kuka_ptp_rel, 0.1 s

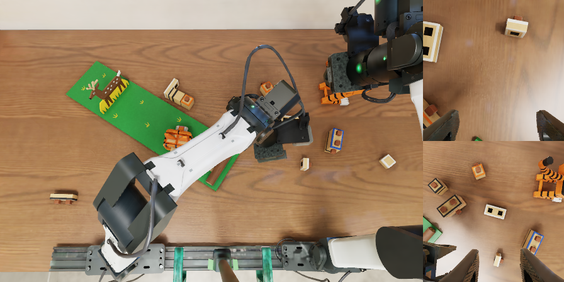R joints 5 95 111 -81 -1 -5, 361 -224 321, 43 4 -90, 15 -99 2, 33. L joints -50 116 94 -45 16 35, 276 -138 133, 3 -46 -89, -100 -5 -1, 60. Camera 65 33 784, 33 -1 -95, -1 -100 0

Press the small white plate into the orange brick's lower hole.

R: PTP_REL {A1 -0.98, A2 -0.45, A3 0.31, A4 -0.66, A5 -0.03, A6 0.47}
R: GRIP(33.7)
L: PTP_REL {A1 -0.84, A2 3.58, A3 2.53, A4 0.85, A5 0.56, A6 0.76}
L: GRIP(59.8)
